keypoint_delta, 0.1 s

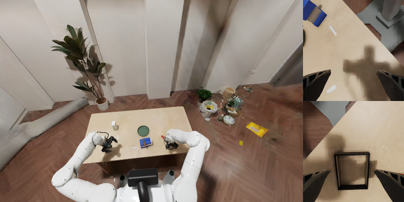R 196 1214 536, 7 99 10, -79 0 61, 79. L -359 1140 486, 37 92 10, -51 29 -81, 79. Camera 1257, 0 73 68, 100 0 0

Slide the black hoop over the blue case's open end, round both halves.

R491497489515498514507497518 L515506502517498495506493510
